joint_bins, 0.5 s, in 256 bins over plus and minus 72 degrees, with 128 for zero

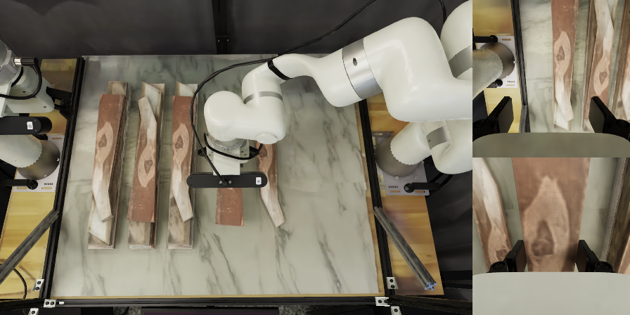R joints 5 12 -63 1 51 -86, -41 -38 102, 0 -1 -100, 0 100 -1, 58. L joints 1 -61 -37 0 97 90, -1 350 299, 0 0 -100, 0 -100 0, 88. Camera -343 -59 954, 34 0 -94, -1 -100 -1

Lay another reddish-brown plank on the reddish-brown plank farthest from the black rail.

124 167 70 128 147 124 136 128 128 128 128 128 128 254
